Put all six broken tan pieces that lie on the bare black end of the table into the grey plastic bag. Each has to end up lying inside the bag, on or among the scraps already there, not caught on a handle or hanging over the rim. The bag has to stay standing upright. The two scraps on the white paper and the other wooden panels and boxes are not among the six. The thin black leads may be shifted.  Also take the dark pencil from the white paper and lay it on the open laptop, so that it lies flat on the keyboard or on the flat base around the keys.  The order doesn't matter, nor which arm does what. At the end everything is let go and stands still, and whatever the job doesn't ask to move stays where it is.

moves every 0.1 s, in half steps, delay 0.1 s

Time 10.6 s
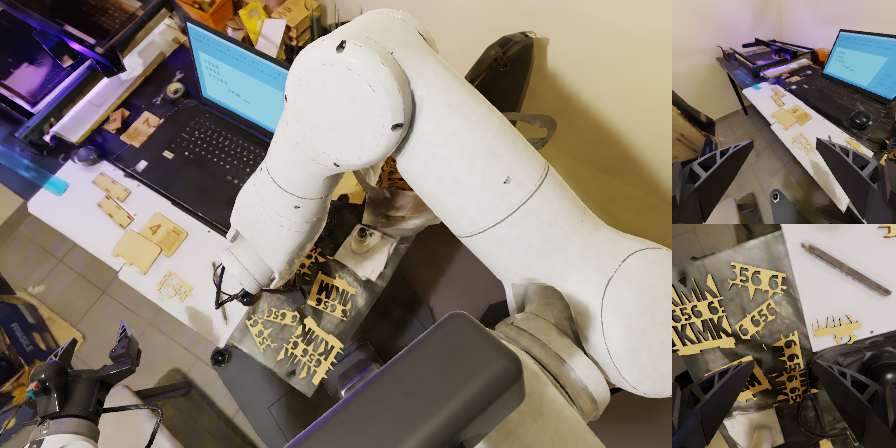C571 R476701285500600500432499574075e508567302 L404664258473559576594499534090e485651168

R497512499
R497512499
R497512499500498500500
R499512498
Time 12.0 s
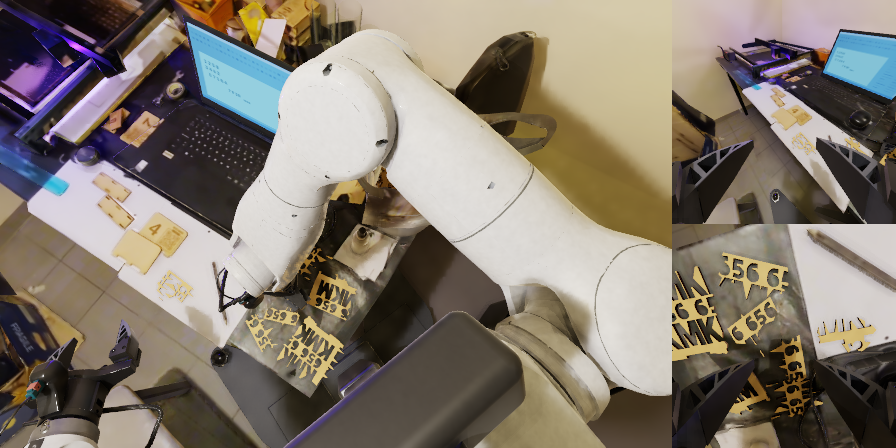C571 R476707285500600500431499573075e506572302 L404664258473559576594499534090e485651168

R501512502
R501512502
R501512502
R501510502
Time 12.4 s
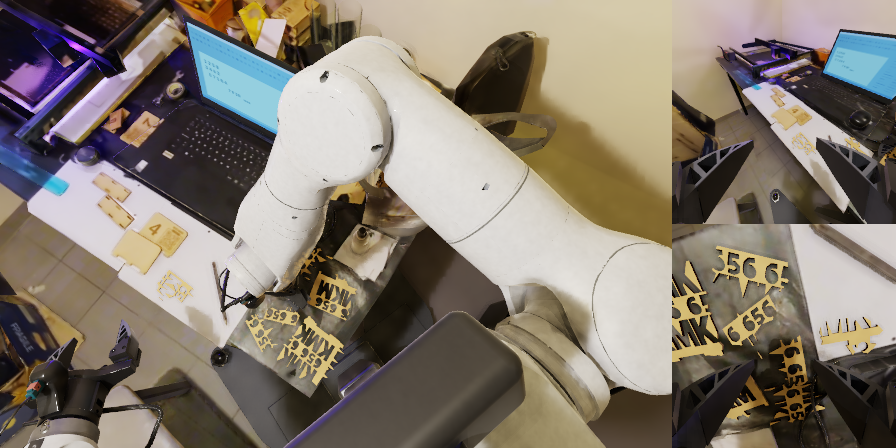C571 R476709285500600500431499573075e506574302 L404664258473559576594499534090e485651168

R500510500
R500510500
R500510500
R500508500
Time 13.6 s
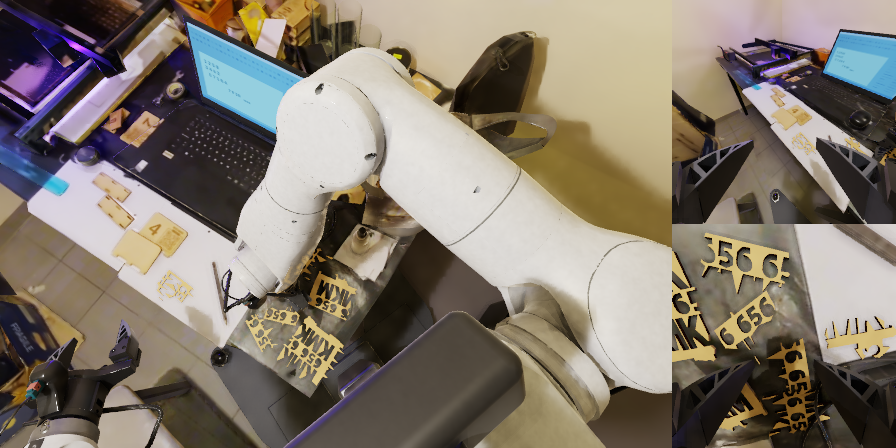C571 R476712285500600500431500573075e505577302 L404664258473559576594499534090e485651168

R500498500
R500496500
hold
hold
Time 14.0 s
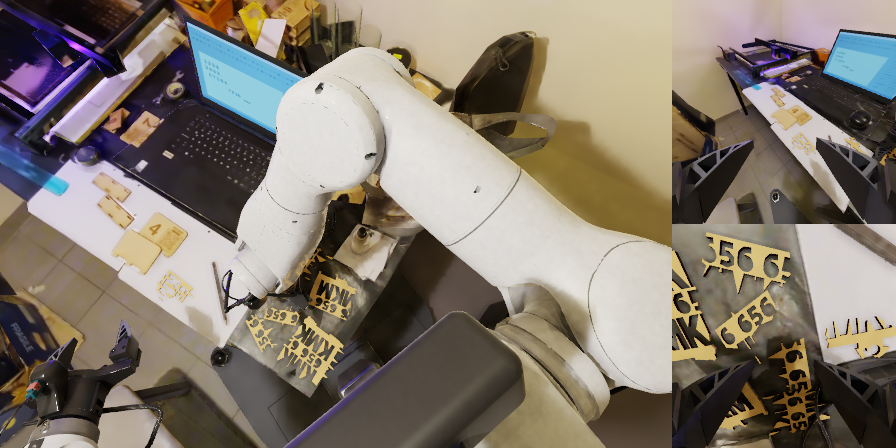C571 R476712285500600501431499572075e505576302 L404664258473559576594499534090e485651168

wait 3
R500500500
R500502500499500498462
R500502500499500498462
R500502500500500500477
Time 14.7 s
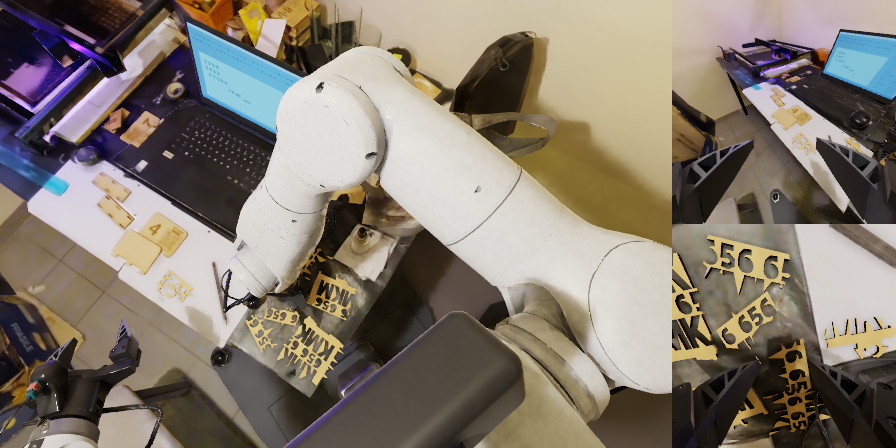C571 R476712285500600500431500573056e505576302 L404664258473559576594499534090e485651168

R502502499500500500487
R502502499500500500487
R502500499499500498487
hold
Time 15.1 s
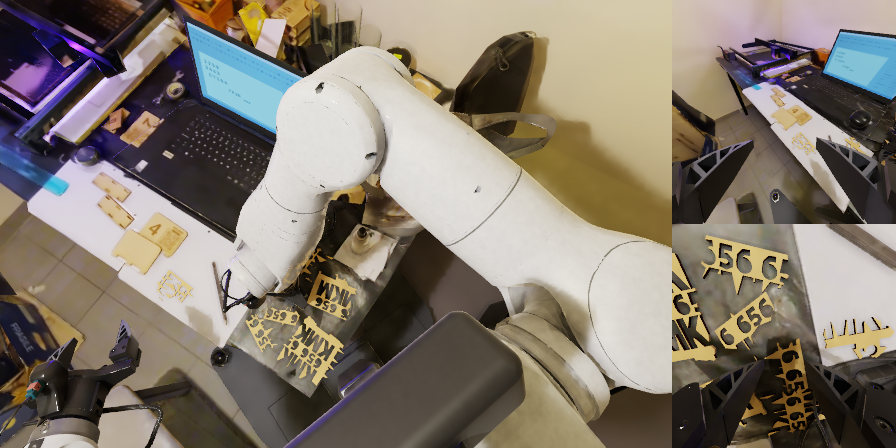C571 R476712285500600500431500573051e505576302 L404664258473559576594499534090e485651168

hold
hold
hold
R500490500
R500478500
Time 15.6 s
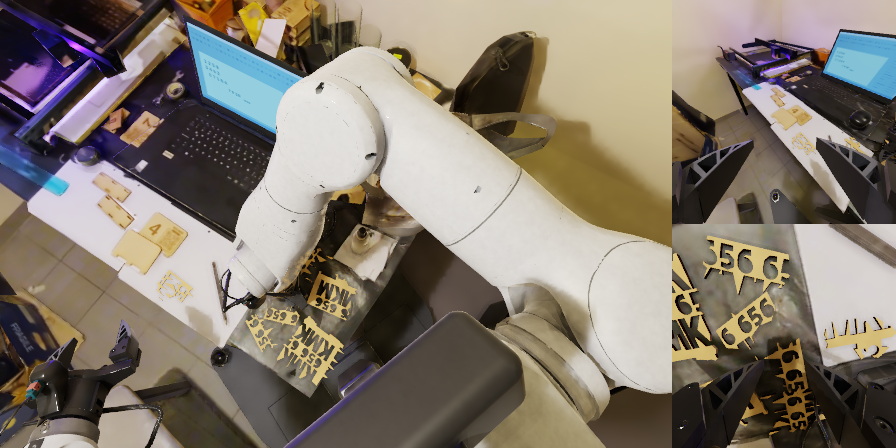C571 R476712285500600500431500573051e505576302 L404664258473559576594499534090e485651168

R498468501
R498472501
R503474501
R506472500
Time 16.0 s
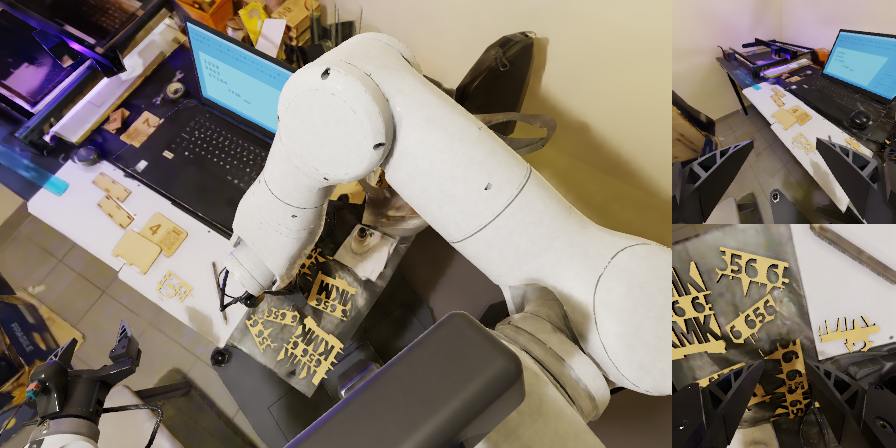C571 R476707285501600500431500572051e506572302 L404664258473559576594499534090e485651168

R507470501
R507468501
R507468501
R504470500 Le505506513
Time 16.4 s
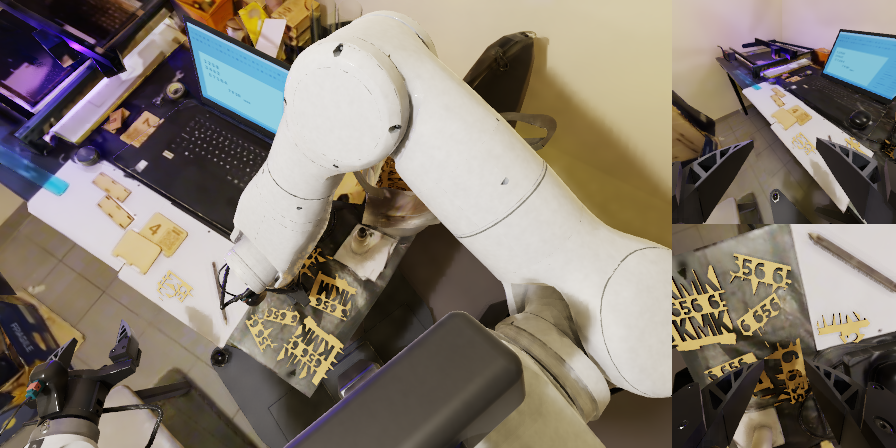C571 R478701286501600500431500572051e508566302 L404664258473559576594499534090e485651168

R506470500 Le505506513
R504476500
R507476501
R511474500
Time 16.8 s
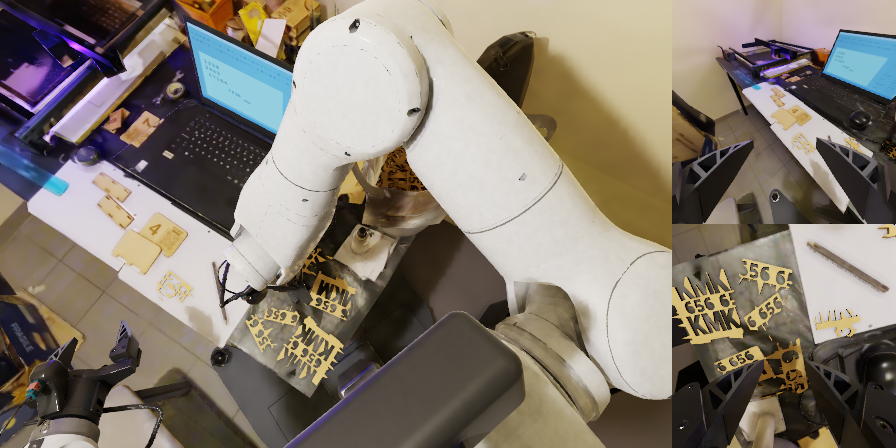C571 R479696286501600500431500572051e511562303 L404664258473559576594498534090e486651169

R512470502501498502490
R512470502e523476508
R510472503e523478508
R511472500
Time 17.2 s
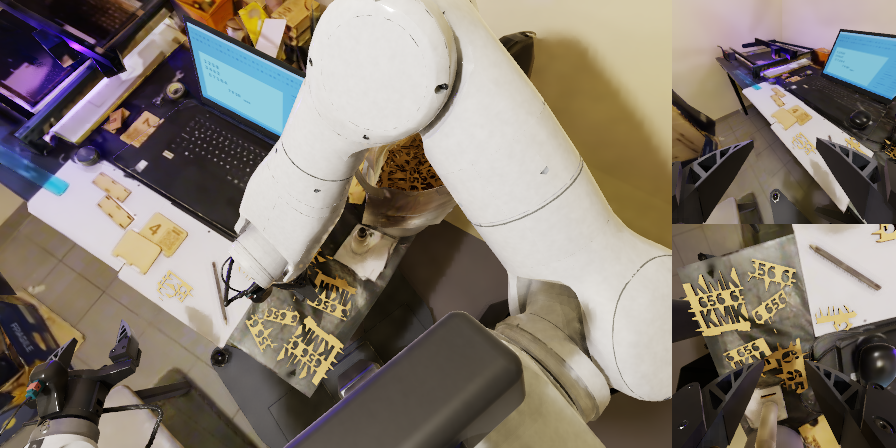C571 R482691286500600500430500572051e514557303 L404664258473559576594499534090e486652170

R512470502 Le505506513
R509476501 Le506506515
R509476501
R511474500
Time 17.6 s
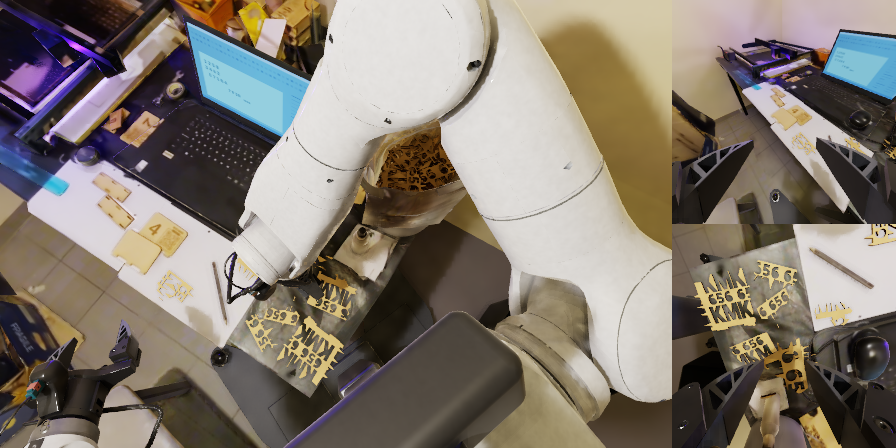C571 R484686287500600501430500572051e518552304 L404664258473559576594499534090e486652171

R512472502498498501490
R513472501
R512472502
R511472500
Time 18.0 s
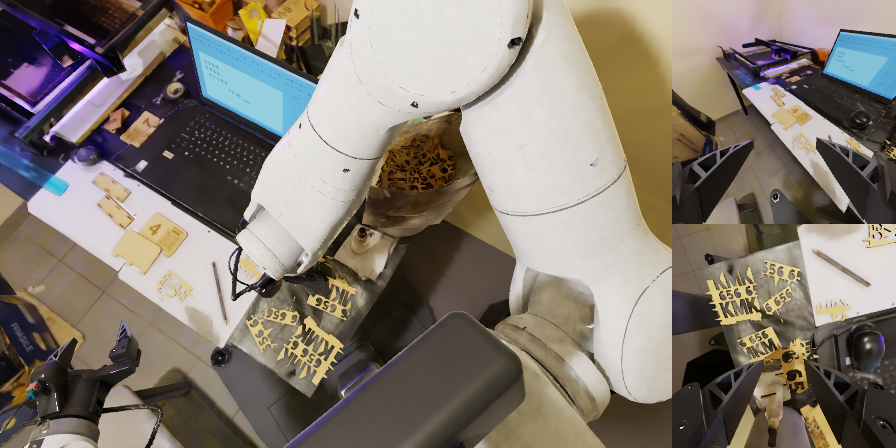C571 R487681287500600500430500571051e522548304 L404664258473559576594499534090e486652171

R511470500 Le506504515
R509476501 Le506506515
R510476503
R512474502
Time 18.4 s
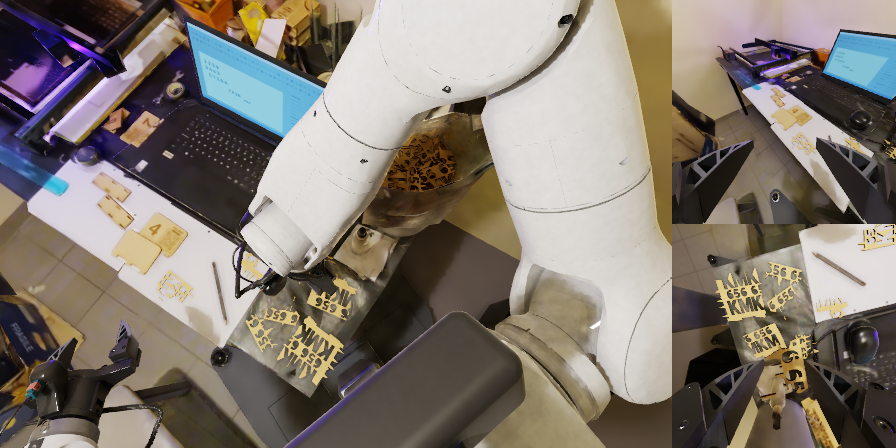C571 R490676287500600500430500571051e526543303 L404664258473559576594499534090e487653173

R512472502500498500490
R512472502
R512472502
R512472502 Le506506515
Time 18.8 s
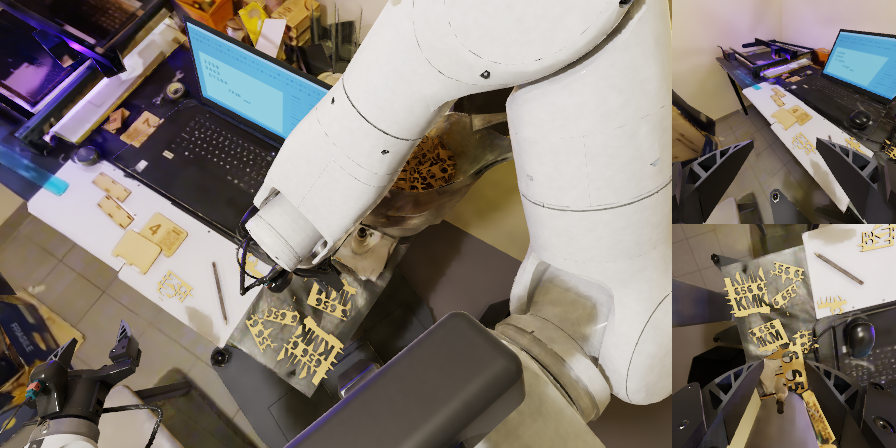C571 R493671287501600500429501570051e530539302 L404664258473559576594499534090e487653173

R512472502 Le507506517
R509476501
R509476501501498502490
R511474500
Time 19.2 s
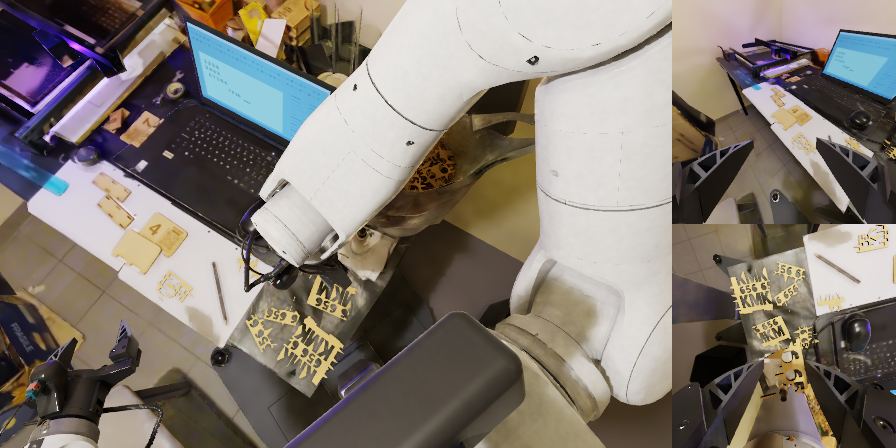C571 R495666288500600500429501570051e535535301 L404664258473559576594499534090e488653175

R512472502
R512472502
R512472502
R513472501 Le506504515
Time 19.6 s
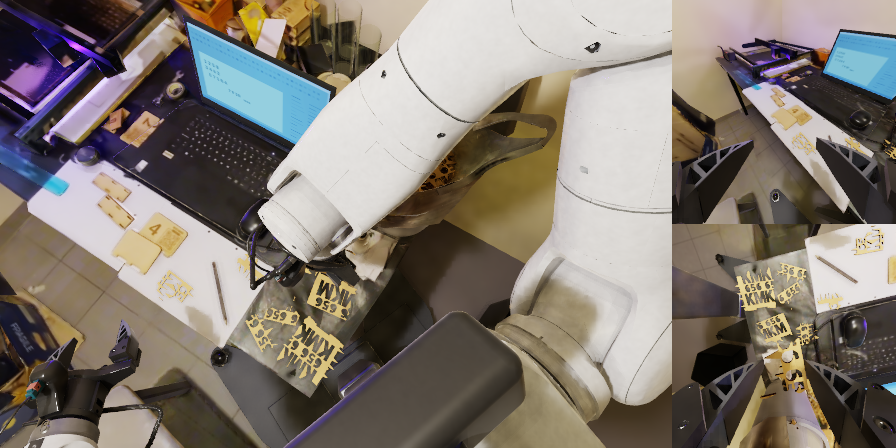C571 R498661288500600500428500570051e541532300 L404664258473559576594499534090e488653175

R513472501500498500490 Le506504515
R510476503e521482483
R508476503
R512476502
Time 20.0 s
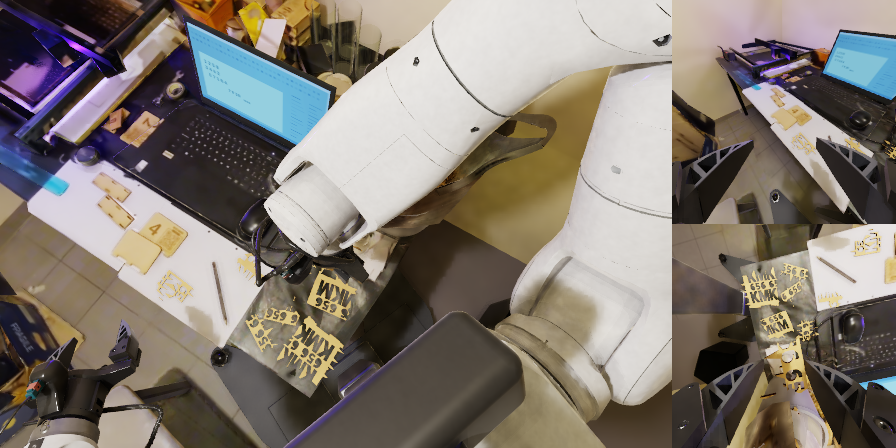C571 R500656288501600500428501569051e546528297 L404664258473559576594499534090e488654177

R513474501
R514472503
R512472504501498502490
R512472502
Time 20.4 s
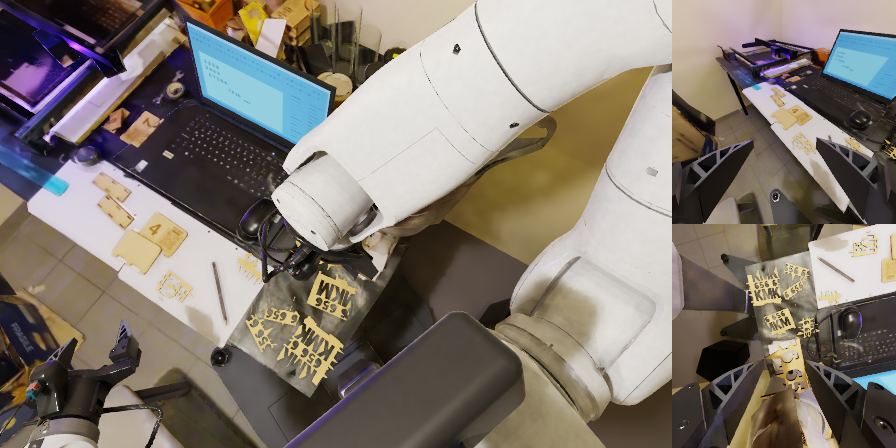C571 R503651289500600500427501569051e552526295 L404664258473559576594499534090e488654177

R512472502
R510478503
R510478503 L509508505498500501470
R513476501 L514514509497500499470
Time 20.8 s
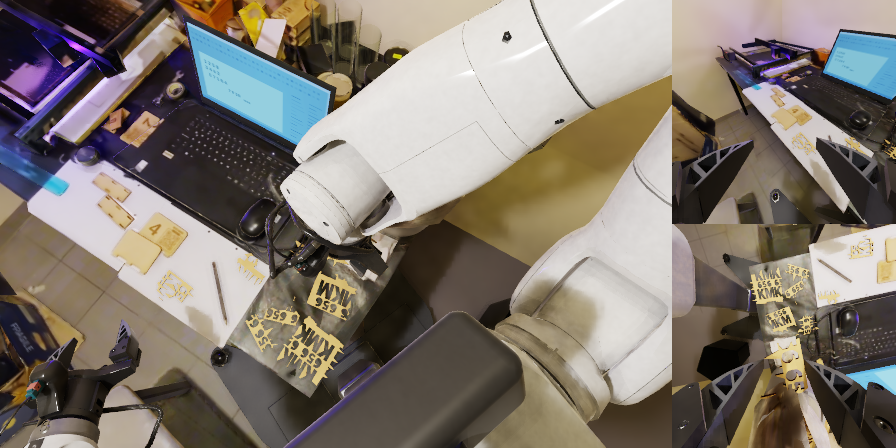C571 R506646289500600500427500568051e558524292 L404664258473559576594499534084e489654177

R512472502 L520518511497502497483
R513472501500498500490 L519520510
R512474504 L520520511497500499500e524500516
R512474504 L520520511496500500500e525500518
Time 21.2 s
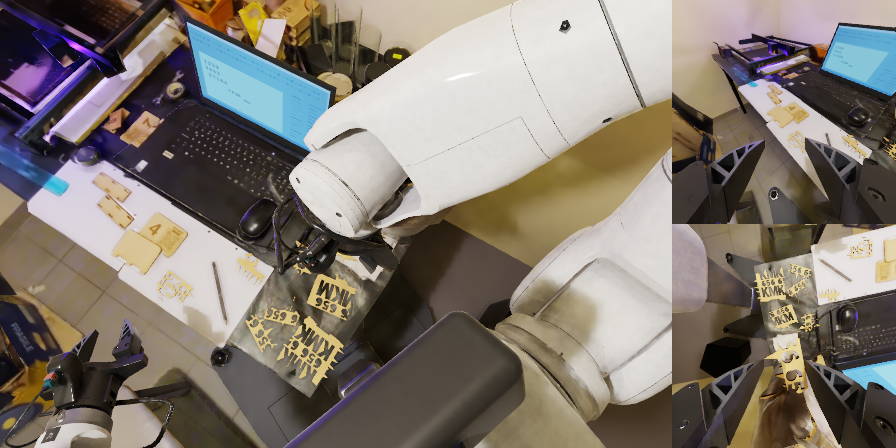C571 R509641289501600500427501568051e565522289 L407668260474561575594499534061e491654178

R512472502 L521516515
R509478501 L518512512497500499500
R510480504 L516514509
R513476506501498502490 L517516510497500499500
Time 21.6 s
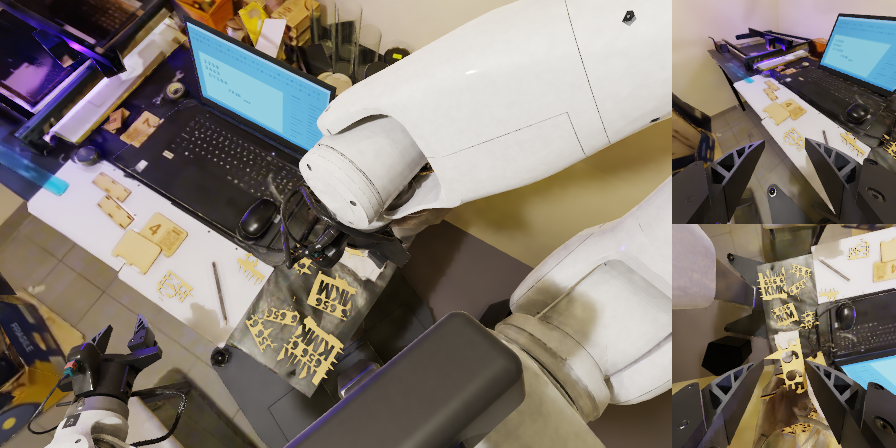C571 R511636290501600500426501568051e571522287 L411671262474563573594499534061e495654180

R513474506 L522520511497502497500
R513476506 L522520511497502497500e521498520
R514476507 L519520510496500500500e524498523
R514476507 L521516515497500499500
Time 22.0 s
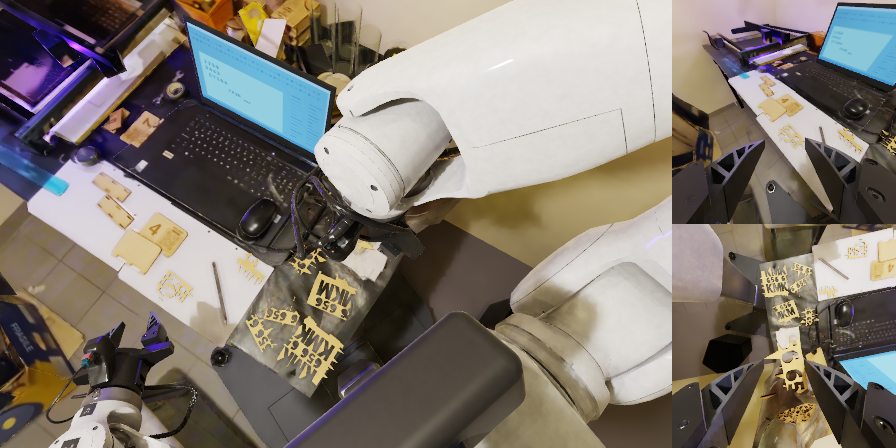C571 R514631291500600500426500567051e577522284 L414675264475565572594500533061e498653182

R514474507500498500490 L520518513
R510480504 L516516509497500499500
R508482510 L516518509
R510482515 L517518510497500497500
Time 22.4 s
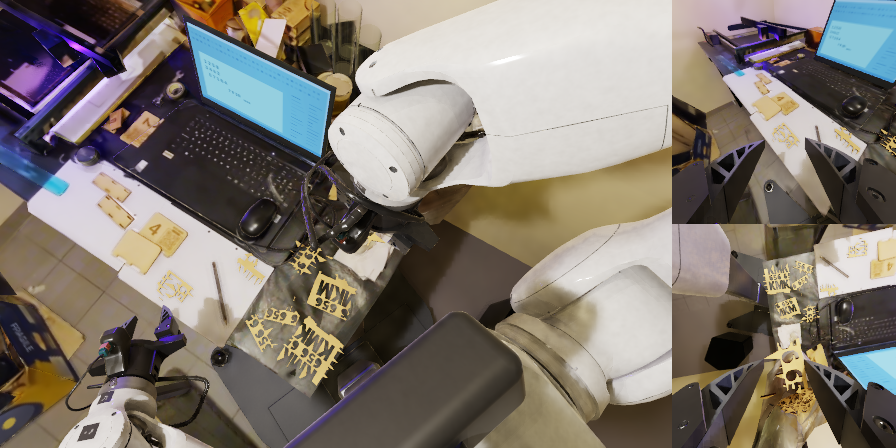C571 R517627293501600500425501567051e583522282 L418678266475566571594500533061e502652184

R512482519 L522520511495500498500
R514482518501498502490 L521520509495500498500
R514482518 L522522511
R513480516 L519522510497500497500
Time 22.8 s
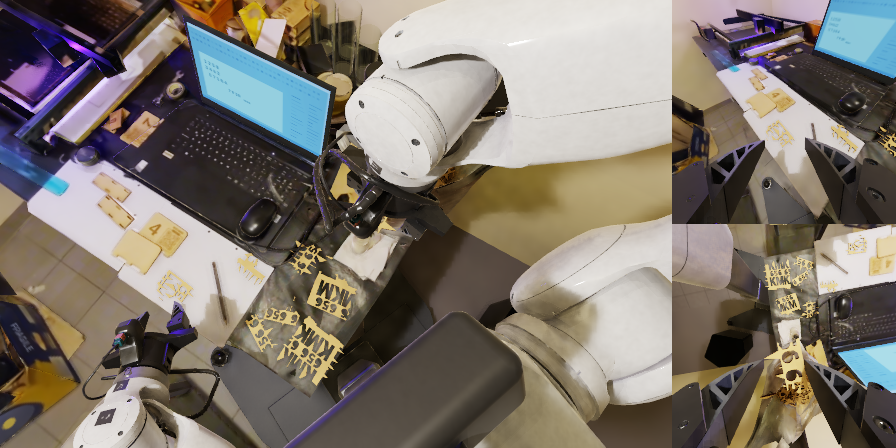C571 R521624296501600500425501566051e587523280 L421681269476568569594500533061e504652184

R513480516 L522522511
R510486513 L516516509497500499500
R509490518 L518518508495502498500
R511492522499498503490 L519520510
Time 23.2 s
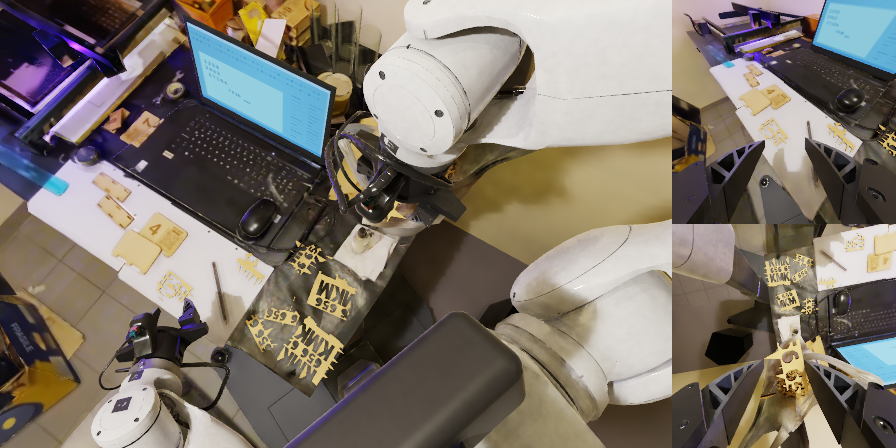C571 R524621300501600500425501566051e591525279 L425684271477570568595500532061e506651185

R510492524 L519520510497500499500
R512492523e509502494 L521520509495500498500
R512492525 L522520511
R513492527 L520520511
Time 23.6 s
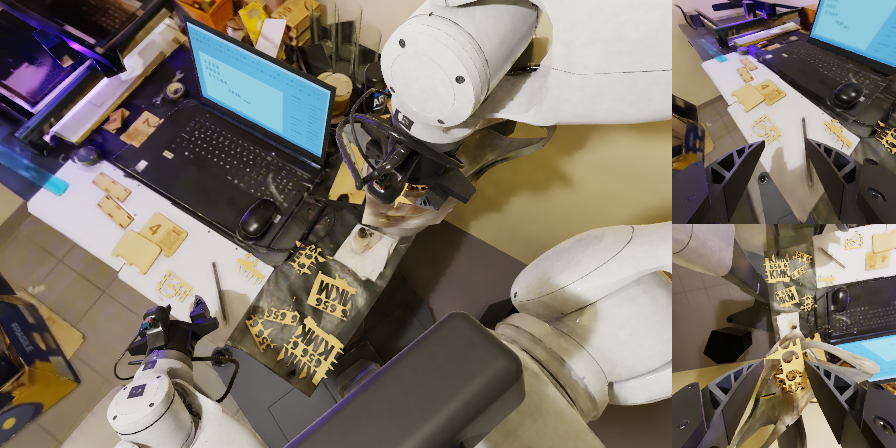C571 R526620304500600500424500565051e594526278 L428688273478572566595500532061e508650185

R512494525500498500490 L522522511497500497500e501498491
R509494518 L518518508e496500489
R507496519 L518516508496502500500
R510498524 L518520508
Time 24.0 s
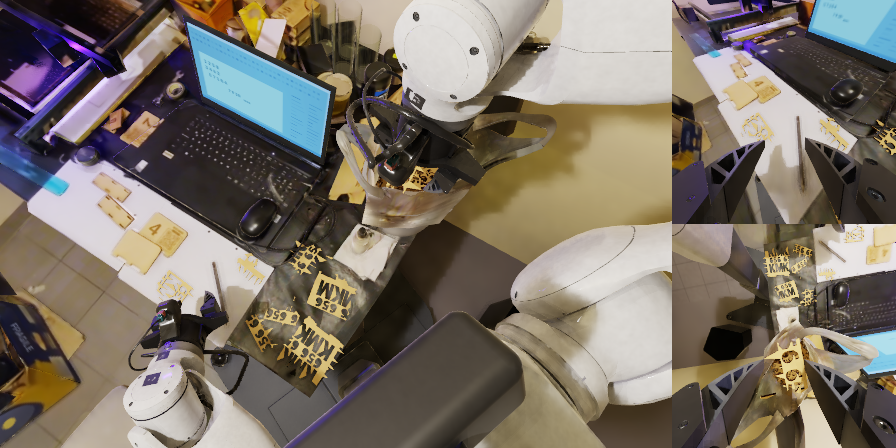C571 R529619309501600500423501564051e595526279 L432691275478573565595500532061e509650185

R510498526 L521522509495502498500
R506498515e505504502 L515514505e494500490
R506500515 L511512506
R509500522 L514516507
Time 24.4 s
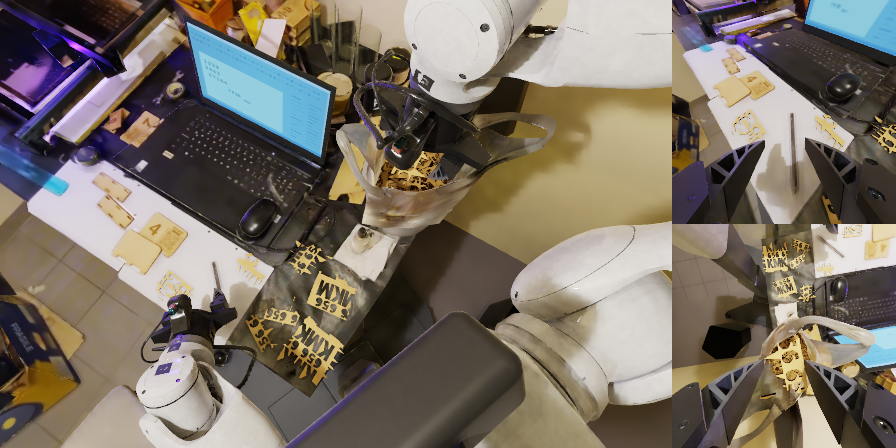C571 R531619314500600500424500564051e596527279 L434694277479575563595500531061e509650185

R510500526 L522520511497500497500
R506500515e503502501 L516514507e493502492
R505500513500498500490 L514512507497500499500
R506500515 L513514506
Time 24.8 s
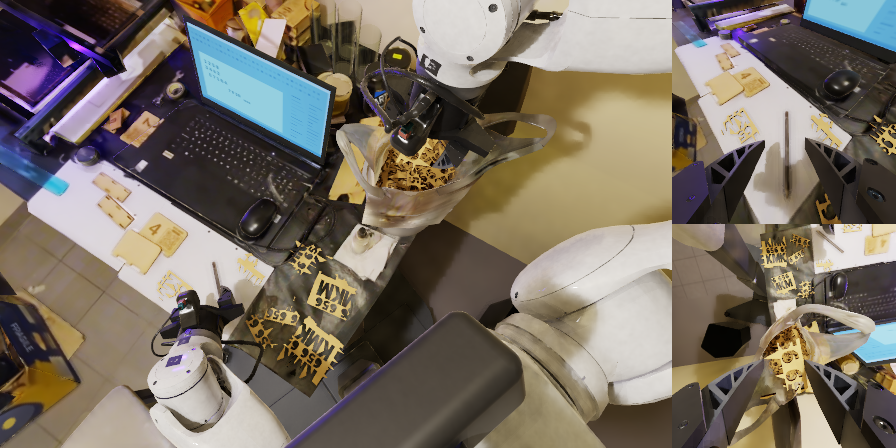C571 R532619318500600500423500564051e596528281 L437697279480576562595499531061e509650184

R509506518 L510510503
R510514520 L504504499
R509516522
R509516522
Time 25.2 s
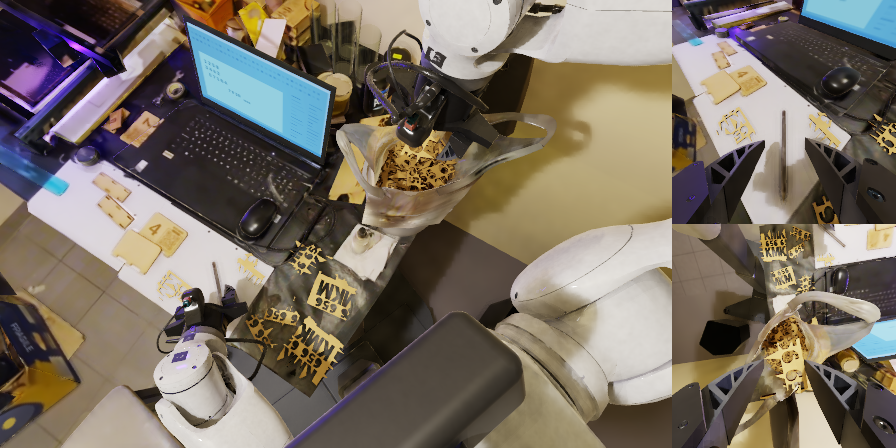C571 R534621322501600501423500564051e596528282 L438698279480576562595500531061e509650184

R508514520
R508514520499498503490
R509516522
R506512515
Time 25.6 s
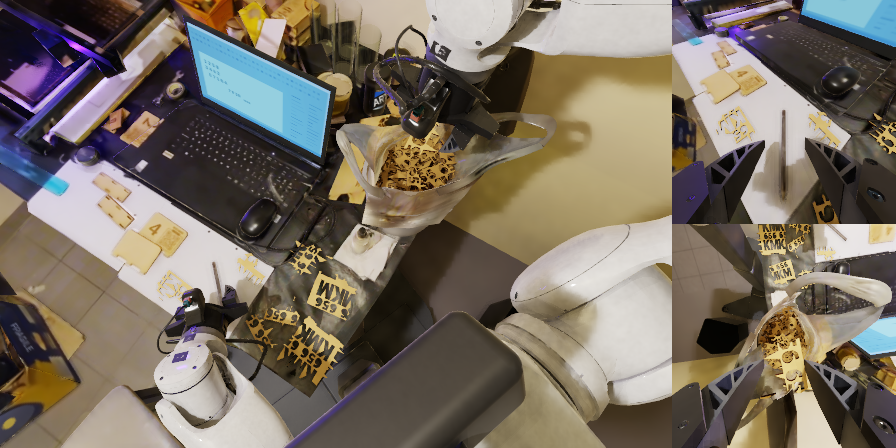C571 R537624326500600500422500563051e596530285 L439698279480576562595500531061e509650184

R502516506
R500524504
R501530502
R503530501
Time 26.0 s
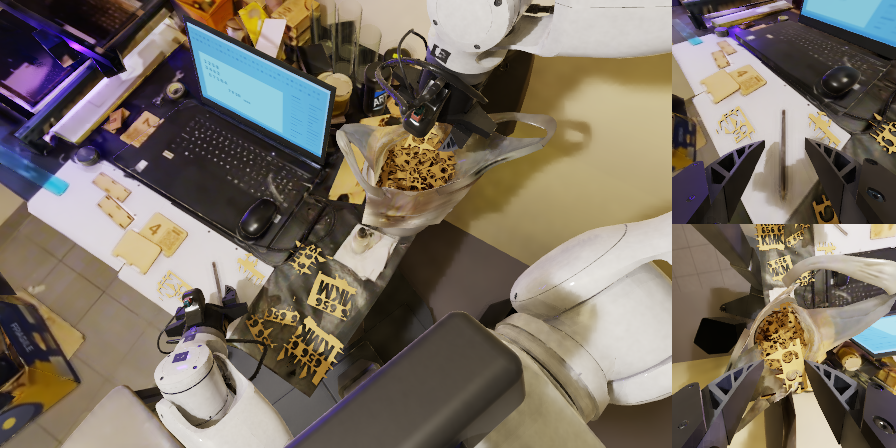C571 R537628328500600501422499563051e596531287 L439698279480576562595500531061e509649184

R503528501
R503528501
R501530504
R501524502
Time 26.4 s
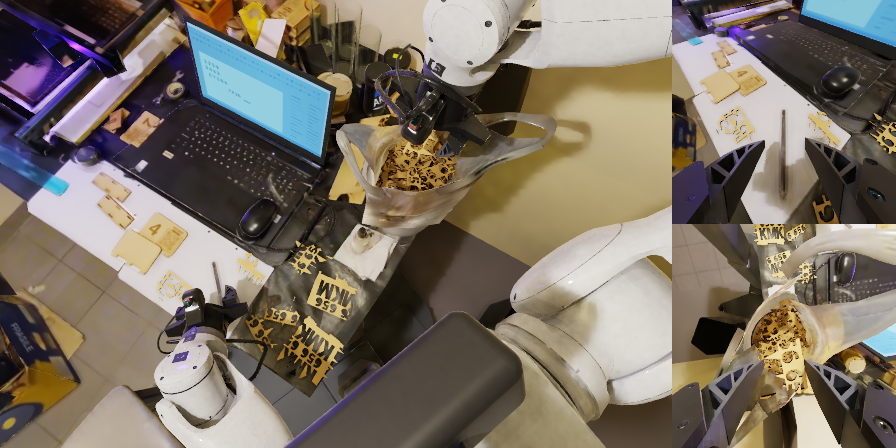C571 R538634329500600501422499563051e595532290 L439698279480576562595500531061e509649184

R501522497
R499526498
R501530497
R501530497
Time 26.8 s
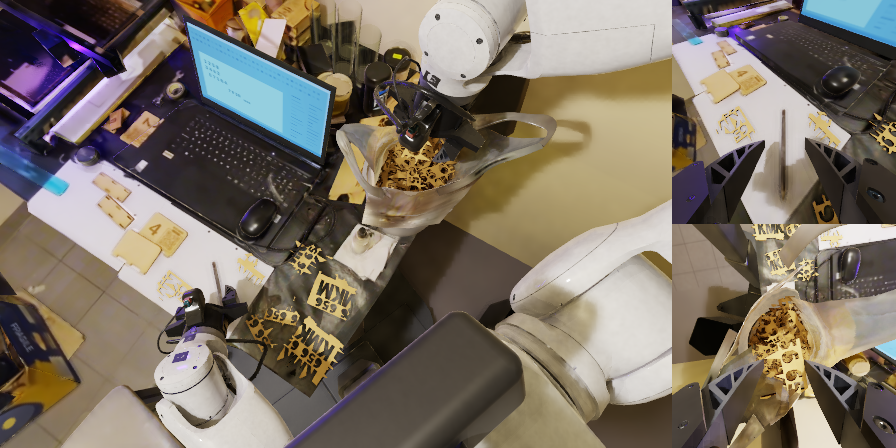C571 R538639330500600501422499563051e594533293 L439698279480576562595500531061e509649184

R501530497
R499530496
R499528496
R499524498
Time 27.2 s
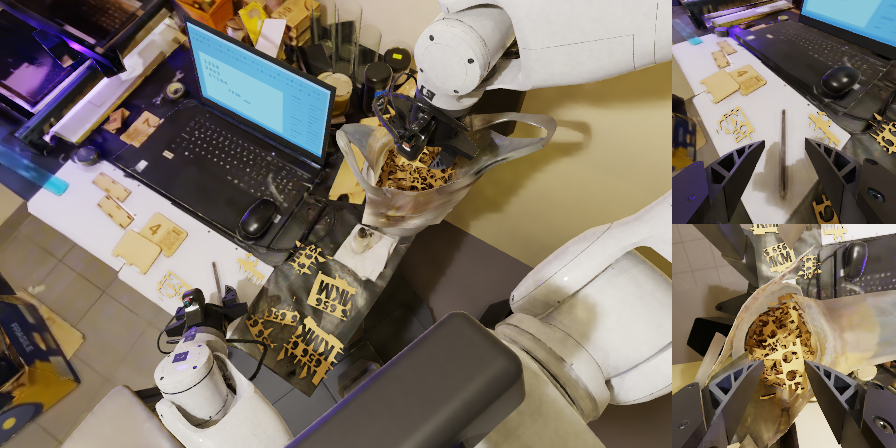C571 R538645330500600500422500563051e593534296 L439698279480576562595500531061e509649184

R499522498
R499520498
R500520496
R499518498
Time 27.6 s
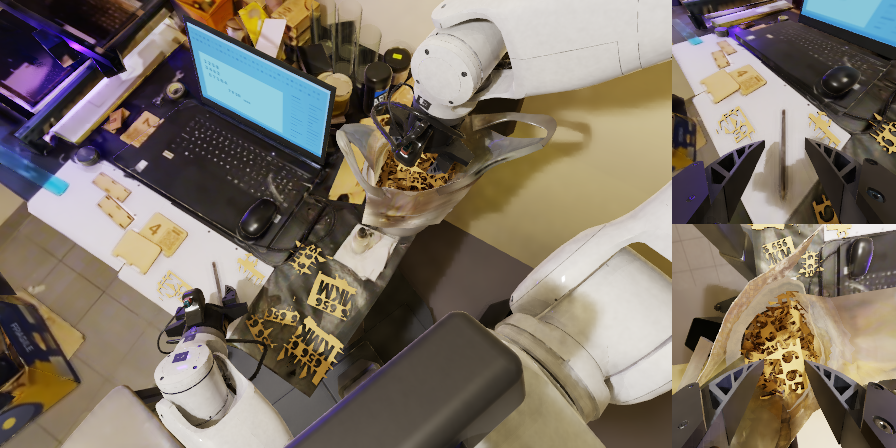C571 R538649330500600500422500563051e592536299 L439698279480576562595500531061e509649184

R499516498
R499514498
R497512499
R499512498
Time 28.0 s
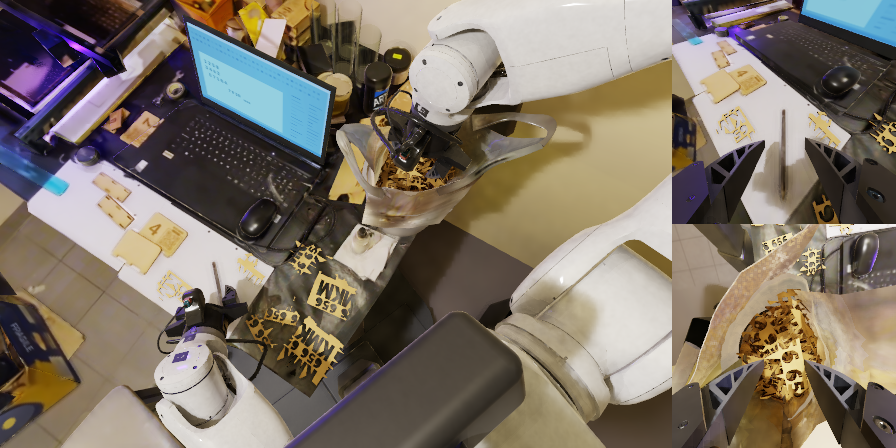C571 R538653330500600500422500563051e591537301 L439698279480576562595500531061e509649184

R497510499
R499510498
R497510499
R497510499
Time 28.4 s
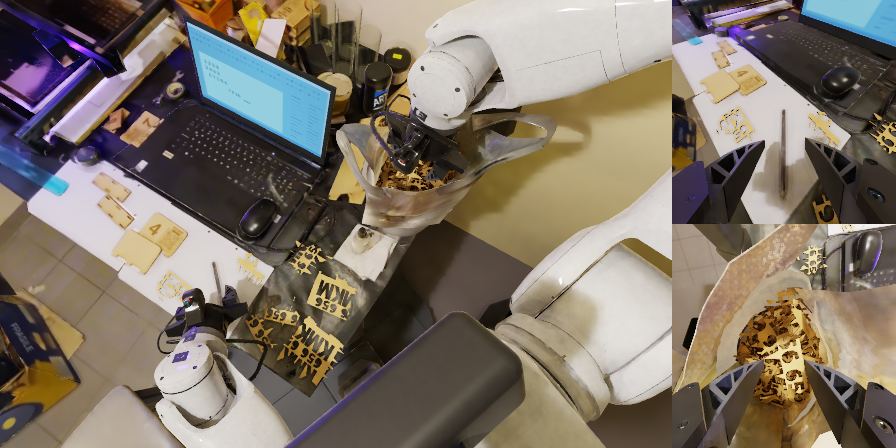C571 R538655329500600500422500563051e590538302 L439698279480576562595500531061e509649184

R497508499
R498508501
R498510501
R498510501
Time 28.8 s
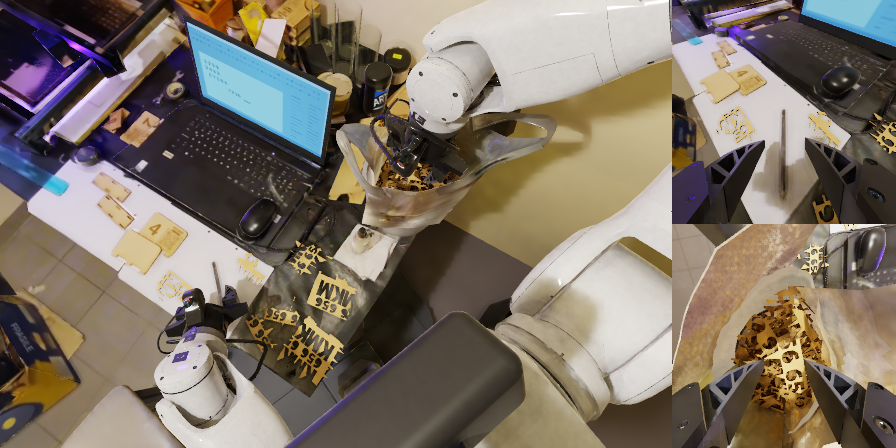C571 R538657329500600500422500563051e590538304 L439698279480576562595500531061e509649184

R498508501
R498506501
R498504501500500500516
R498502501500500500516
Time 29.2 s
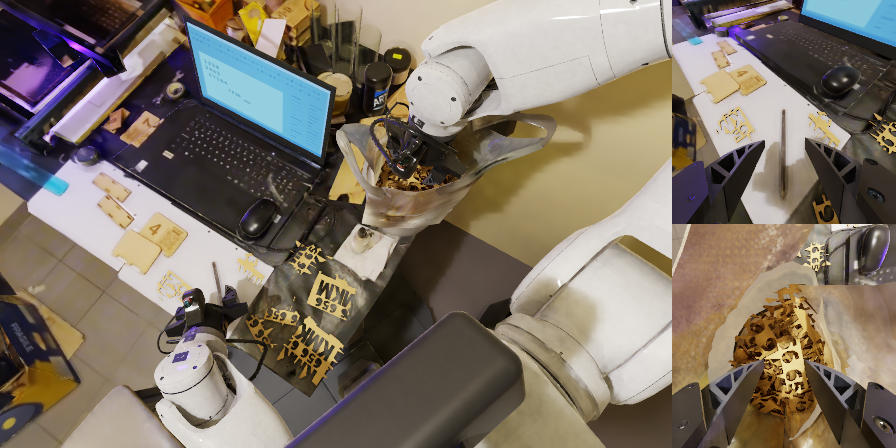C571 R538659329500600500422500563052e589539305 L439698279480576562595500531061e509649184

R496500501500500500511
hold
hold
hold
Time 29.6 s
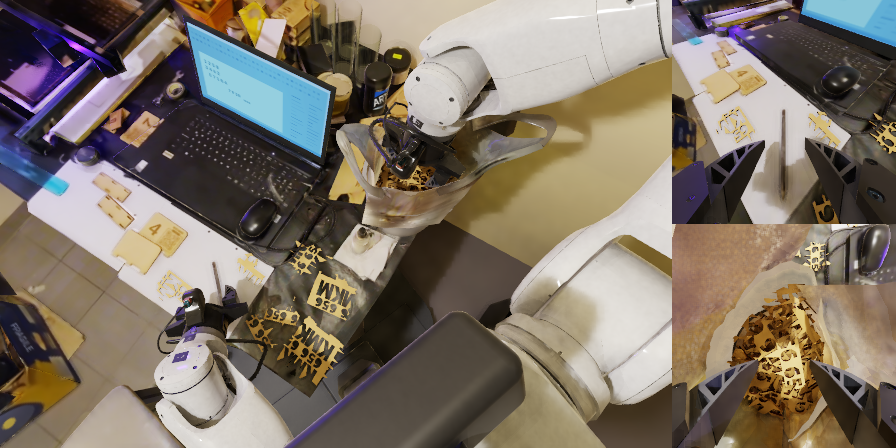C571 R538659329500600500422500563065e589539304 L439698279480576562595500531061e509649184

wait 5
R500452500
R500404500
R496384506
R498384505
R492386497503494503500
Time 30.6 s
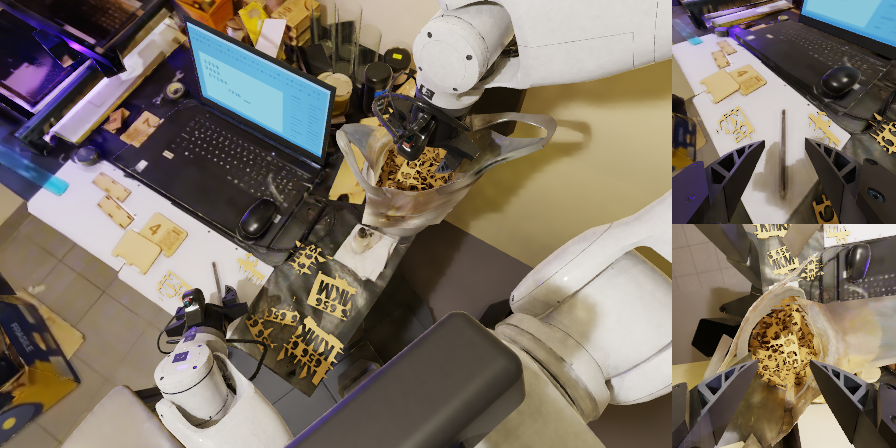C571 R538641328501600498422502563065e593533295 L439698279480576562595500531061e509649184

R488388487503490503500
R480422467503484501524
R472452453504478500524e500484461
R472468442502474499513e497486467
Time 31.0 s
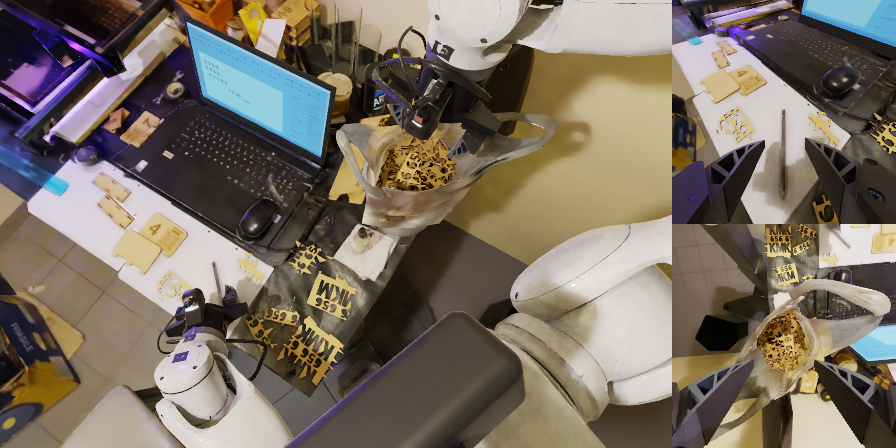C571 R535622323500600499417500556082e597530284 L439698279480576562595500531061e509649184

R474482441502472499500
R473496438501472502500
R473500438500474500500
R472504440500472500500
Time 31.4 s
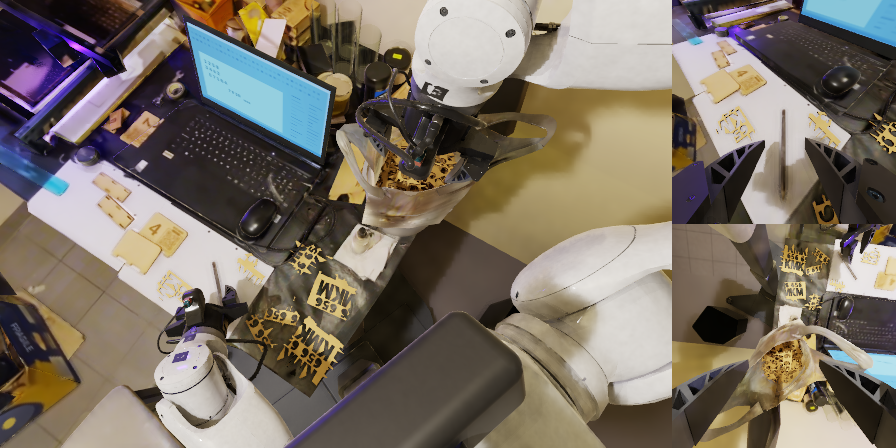C571 R529619311500600500408500540089e596528280 L439698279480576562595500531061e509649184

R469510439502468499500
R475512450500474500500e482488492
R476522451500472500500
R473530448502468499500
